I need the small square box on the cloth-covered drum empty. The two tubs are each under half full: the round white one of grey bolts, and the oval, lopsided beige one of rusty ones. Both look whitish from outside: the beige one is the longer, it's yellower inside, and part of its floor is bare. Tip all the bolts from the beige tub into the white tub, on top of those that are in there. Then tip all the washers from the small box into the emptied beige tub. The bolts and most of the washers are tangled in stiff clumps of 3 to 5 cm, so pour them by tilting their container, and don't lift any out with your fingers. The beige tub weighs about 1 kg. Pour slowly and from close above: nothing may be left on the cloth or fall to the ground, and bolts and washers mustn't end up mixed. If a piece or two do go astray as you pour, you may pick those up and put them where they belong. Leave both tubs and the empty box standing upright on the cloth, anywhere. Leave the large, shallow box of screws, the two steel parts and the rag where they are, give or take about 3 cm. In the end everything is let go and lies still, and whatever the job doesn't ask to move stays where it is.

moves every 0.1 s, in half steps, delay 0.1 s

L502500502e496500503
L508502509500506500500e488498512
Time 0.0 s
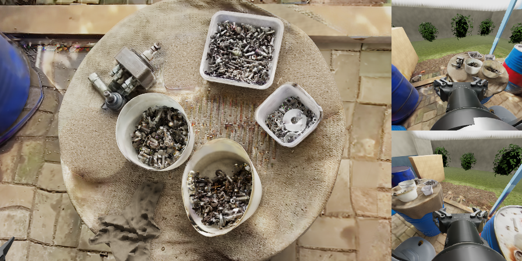C574 R615670250473557577594498535102e609634107 L388668257536558573591498458102e384637115

L518502519498512500500e472496526
L526504532498516500500e459494540
L534506538498520500500e451490552
L543508545496524501500e443488566
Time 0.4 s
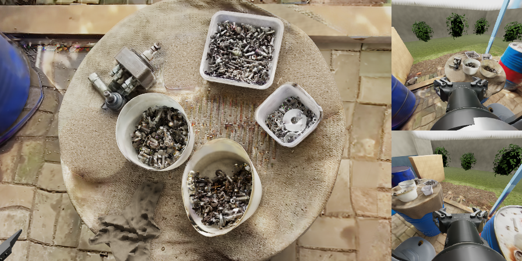C574 R615670250473557577594498535102e609634107 L393668262543559568585497448102e378635123

L550510549496528501500e438484581
L559510554494532501500e437480596
L565514555493534503500e438474610
L574514557493538505500e442470623
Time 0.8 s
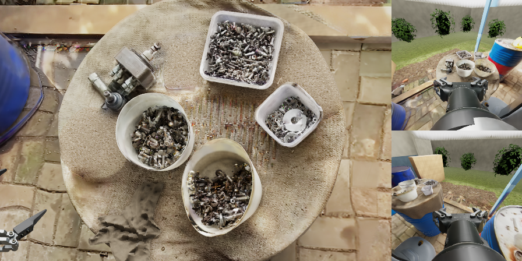C574 R615670250473557577594498535102e609634107 L406670273556562554572496430102e366631142

L580518554491540508500e450466634
L583520551490540510500e460460644
L589524548490542510500e474456652
L592526543488544512500e489452657
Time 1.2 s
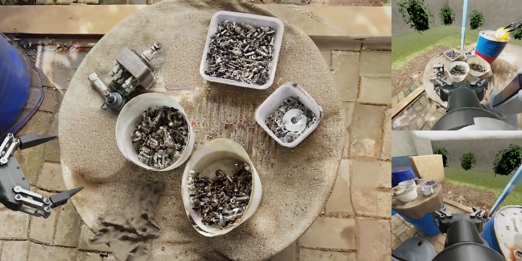C574 R615670250473557577594498535102e609634107 L425674283566569531548494412102e358623170

L591528538489542516500e504448660
L590526534489542518500e522448657
L589528528490542520500e538442656
L584526525490542522500e553440651
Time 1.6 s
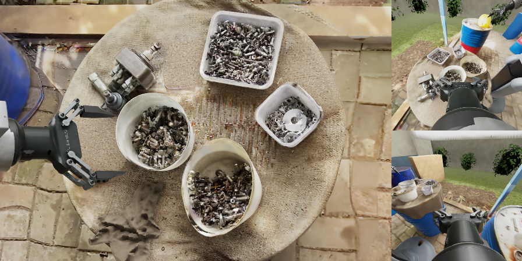C574 R615670250473557577594498535102e609634107 L445680289562578505519491402102e362612202

L581528519490540524500e568442640
L577526518493538526500e580444629
L570524513495536525500e589446615
L565522512497534525500e595448602
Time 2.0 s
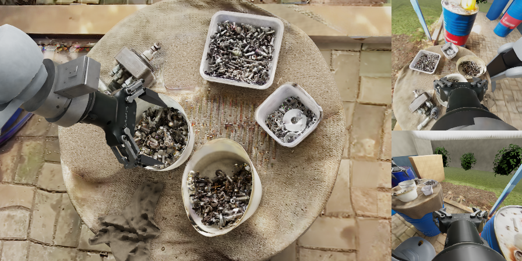C574 R615670250473557577594498535102e609634107 L462685291546588484493486401102e377601228

L559520511497532527500e600454589
L554518508499530525500e602458576
L548514507500528522500e598464563
L542512506500524522500e591470550
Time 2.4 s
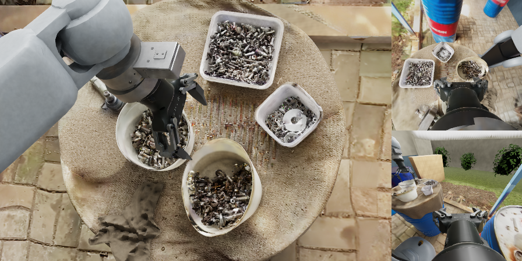C574 R615670250473557577594498535102e609634107 L474690292525593475474482405102e396593245

L538508507502520520500e585474541
L532506506501518516500e573478529
L523504504500514512500e559484521
L517504503502510510500e543488514
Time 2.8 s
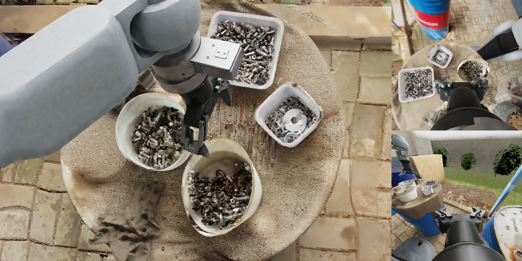C574 R615670250473557577594498535102e609634107 L481691292511596473464478409102e411588252

L507502503501504506500e523492506
Le511498502
hold
hold
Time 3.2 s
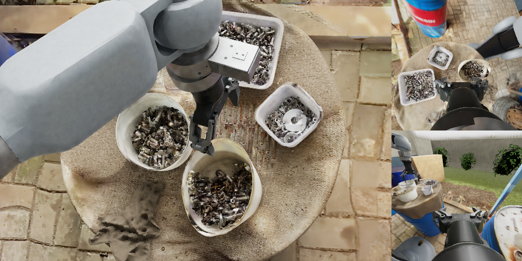C574 R615670250473557577594498535102e609634107 L482692292508596473463478410102e415587253

hold
hold
L500510498501496504460
L499520496504492509460
L500538490505488515460
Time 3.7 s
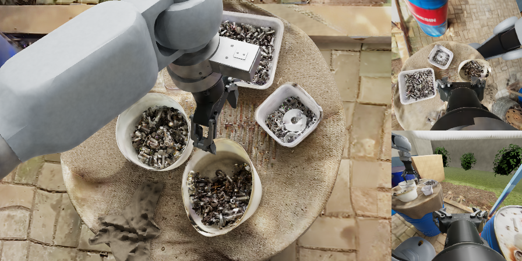C574 R615670250473557577594498535102e609634107 L482693293506597475467478408072e417586253

L499552486506484519460e542480506
L497556482505486517471e548480507
L491550485505488515484
L493544487502494510500
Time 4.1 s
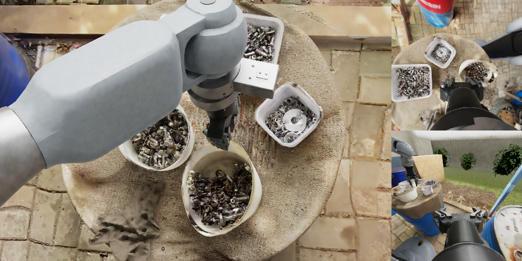C574 R615670250473557577594498535102e609634107 L481703291497598479480479404033e423585255

L499544486
L500540488e517504505
L498536490e519498503
L497524493
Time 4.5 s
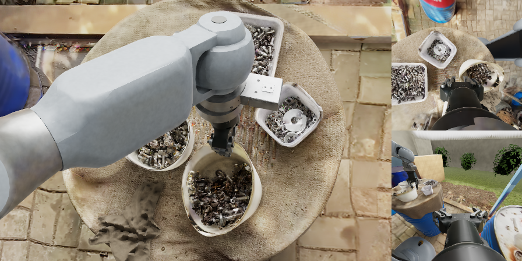C574 R615670250473557577594498535102e609634107 L481711289495598479480479404033e425587256

L497516496
L501510496500500500467
L501504496500500500467
L501502496500500500478
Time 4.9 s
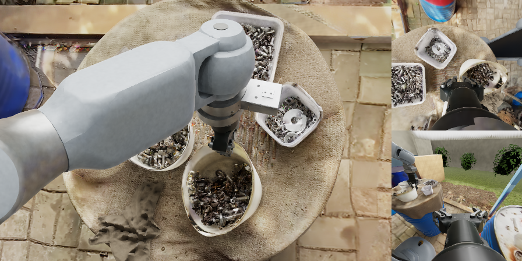C574 R615670250473557577594498535102e609634107 L481713288495598480480479404004e426587256

L502500498
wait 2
L502496498
L502490498
L506480501502500498496e513472491
L511470506e516464487
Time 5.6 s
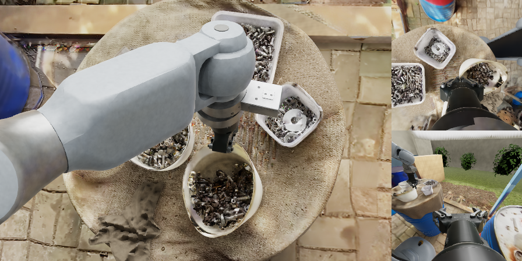C574 R615670250473557577594498535102e609634107 L481712288496598480481479404004e427585256

L519454515508502498496
L524448518512502498496
L527440523511502496496
L525438526511504496496
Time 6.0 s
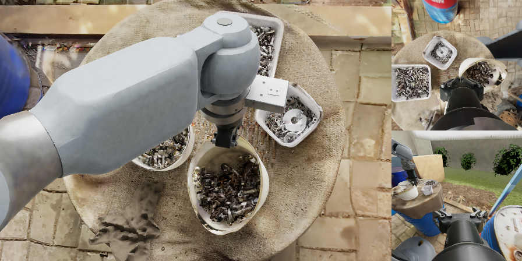C574 R615670250473557577594498535102e609634107 L484704291496599486479486403004e429578253

L521436533512504498496e514454477
L517436535512506498496e516456477
L511438539513506495496
L502440544513504495496
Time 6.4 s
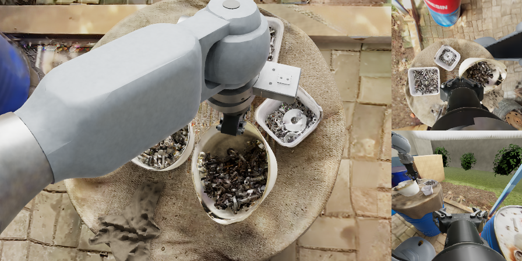C574 R615670250473557577594498535102e609634107 L487693297498600494475494403004e430571249

L501440547513506495496
L501440549515506495496
L496440552519506494496
L492444552519508494496
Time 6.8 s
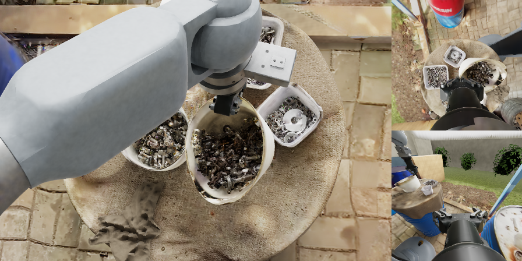C574 R615670250473557577594498535102e609634107 L487683306501600504471504404004e427567246

L485448552521508492496
L482452554523508492496
L476458556525508491496
L474462556527508491496
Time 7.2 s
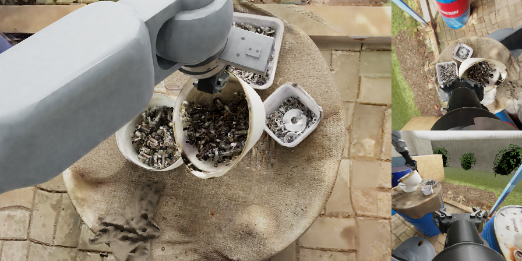C574 R615670250473557577594498535102e609634107 L483675316507598519466520408004e419565241

L465470553528508488497
L463472554530508488497
L462480548530508488497
L469484541528508488497
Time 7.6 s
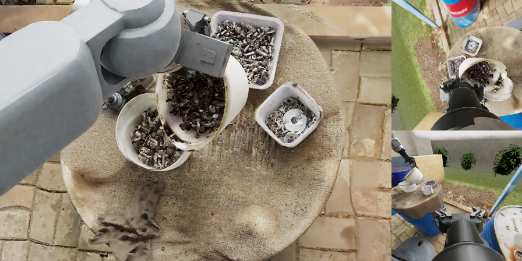C574 R615670250473557577594498535102e609634107 L476671327516591538464541416003e408565236

L475488529520506490497
L481490526517504491497
L485486527517504493497
L486486525517504493497
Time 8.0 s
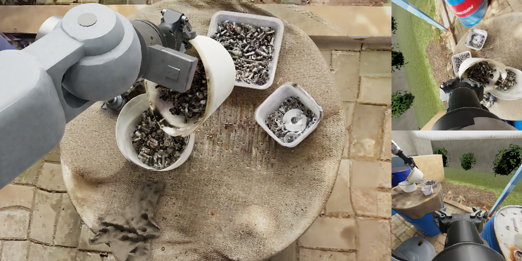C574 R615670250473557577594498535102e609634107 L471671331522585548464553423003e399568233

L489488518513502493497
L491488518511502496497
L497486515510502498497
L497486515507502497497
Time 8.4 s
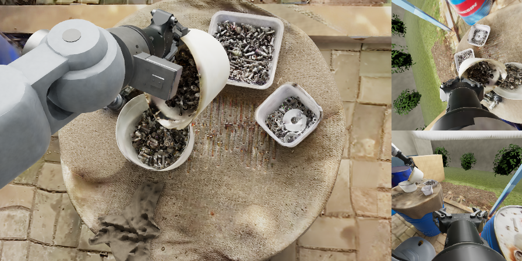C574 R615670250473557577594498535102e609634107 L469671333525581552464558427003e395570231

L497488515507502497497
L491488518509500496497
L493490516509500496497
L494490513507502497497
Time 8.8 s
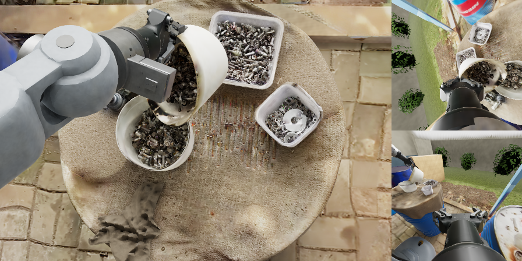C574 R615670250473557577594498535102e609634107 L468671335527579555465562429003e393572230

L496492511
L496492509
L498492509
L498492509
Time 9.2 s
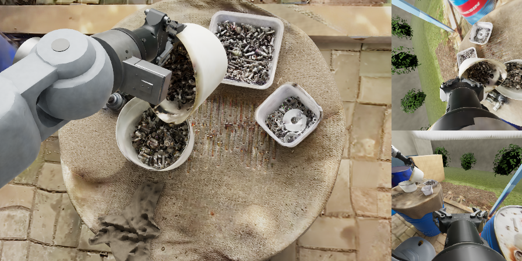C574 R615670250473557577594498535102e609634107 L468671335529578556465563430003e392572230

L498492509
L498492509
L497492507
L499492506
L499492504
L501494504
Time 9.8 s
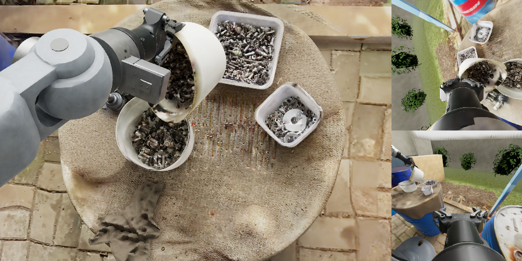C574 R615670250473557577594498535102e609634107 L467671335528578556465563431003e391572230

L503494504
L502494502
L502496502
L502496502
hold
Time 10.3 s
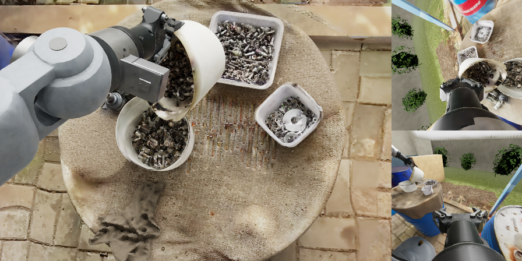C574 R615670250473557577594498535102e609634107 L467670336529577557465563431003e391572229

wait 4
L499498496502500500497
L499496494506500499497
L496492489509498496497
L491492483511498494497
L490488478515500491497
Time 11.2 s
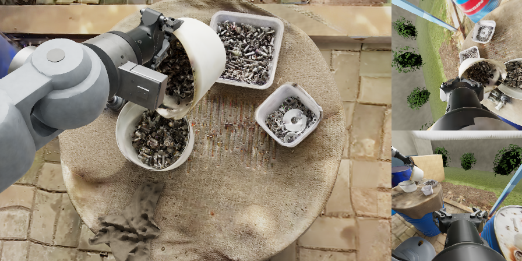C574 R615670250473557577594498535102e609634107 L466667335530573562468569435003e387574226

L491486475519500490497
L491484473519500490497
L494486471519500490497
L493484473519500490497
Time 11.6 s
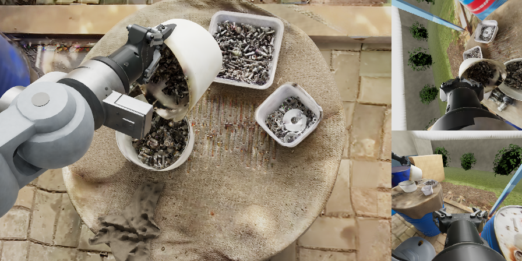C574 R615670250473557577594498535102e609634107 L464663331534561572473579445003e379578218

L493484473517502491497
L493486473517502491497
L493486475517500491497
L495488476513500493497
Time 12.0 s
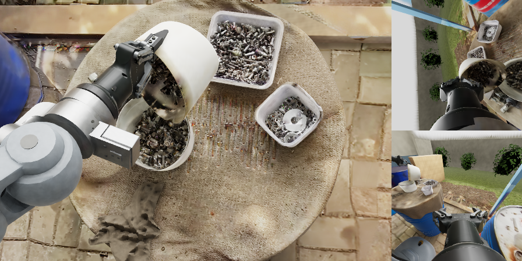C574 R615670250473557577594498535102e609634107 L462659327538549578478587456003e371584211

L497488476513500493497
L496488480515500493497
L496490480513502493497
L496492480511502494497
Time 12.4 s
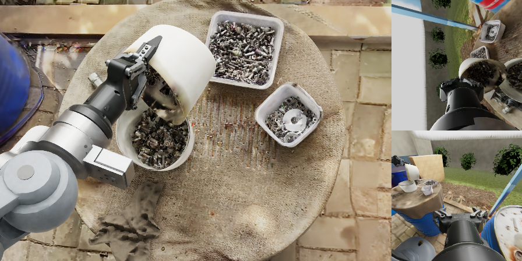C574 R615670250473557577594498535102e609634107 L460657323540541582482591464003e366590205

L498488480511500492497
L498490480511500494497
L498490480511502494497
L497490482511502494497
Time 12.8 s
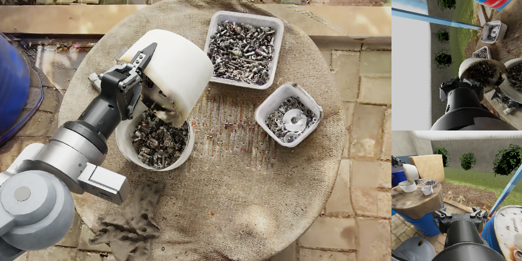C574 R615670250473557577594498535102e609634107 L459655320541533585486594470003e363596200

L499490482513502493497
L501490482513500493497
L500492480511500494497
L500492480511502494497
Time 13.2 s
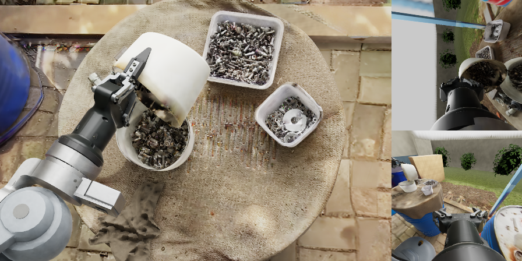C574 R615670250473557577594498535102e609634107 L457653318542524587489597478003e360603195

L498494480511502494497
L498494480511502494497
L502492477511502494497
L502494477509502492497
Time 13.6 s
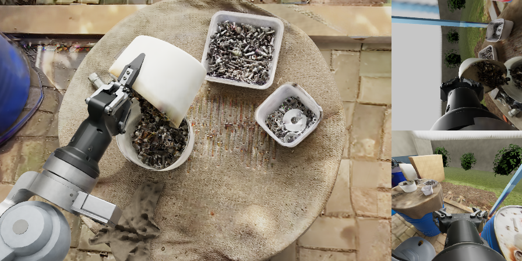C574 R615670250473557577594498535102e609634107 L455651315543515589493599487003e358612188

L498498478509500492497
L497504476509500494497
L501508473509502494497
L499510476507502493497
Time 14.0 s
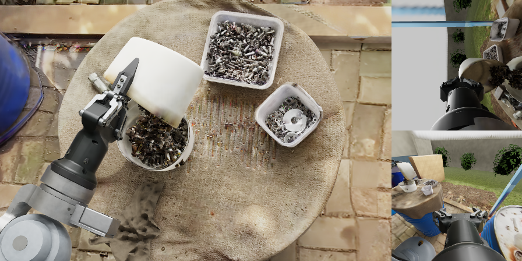C574 R615670250473557577594498535102e609634107 L454648312544505590497600496003e357623181

L497514476505500493497
L495514474507500493497
L499518472507502493497
L497520472507502493497
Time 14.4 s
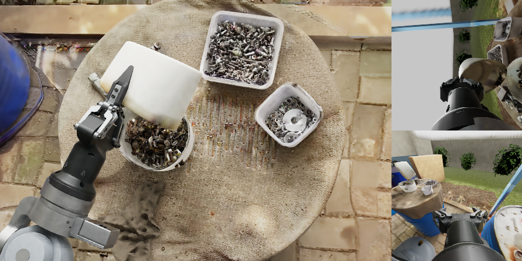C574 R615670250473557577594498535102e609634107 L452647308544495590502600505003e358632174

L495520476505500495497
L496522478503500495497
L501520485
L502522487498502498497
